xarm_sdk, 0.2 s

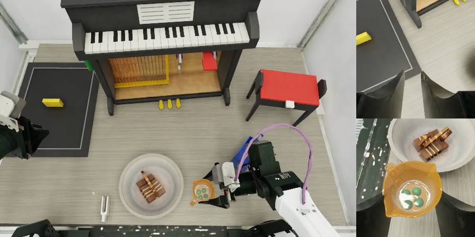R 128 -122 109, -9 95 -29, 100 8 -3, 56. L 258 289 247, 79 -36 -50, -41 -91 0, 26. Camera 12 -44 826, 43 -2 -90, 0 -100 2
right.set_servo_cartesian([128.5, -122.3, 108.9, -174.1, -73.2, 88.9])
right.set_gripper_position(542)
left.set_servo_cartesian([258.1, 289.0, 247.2, -179.7, -60.0, -24.7])
left.set_gripper_position(251)

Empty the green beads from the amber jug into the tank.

right.set_servo_cartesian([132.6, -120.5, 116.0, -178.9, -74.2, 94.0])
right.set_gripper_position(144)
left.set_servo_cartesian([258.1, 289.0, 247.3, -179.6, -60.1, -24.8])
left.set_gripper_position(252)
